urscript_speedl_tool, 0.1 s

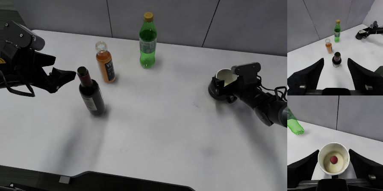R 292 600 422, -19 52 83, 97 0 22, 85. L -202 404 314, 48 65 59, 78 0 -63, 69. Camera 689, 0 86 50, 100 0 0

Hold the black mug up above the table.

speedl(in_tool([0.004, -0.002, 0.002, 0.00, 0.00, 0.00]), a=5) # right
rq_move(141) # right
speedl(in_tool([0.002, 0.006, -0.003, 0.00, 0.00, 0.00]), a=5) # left
rq_move(75) # left
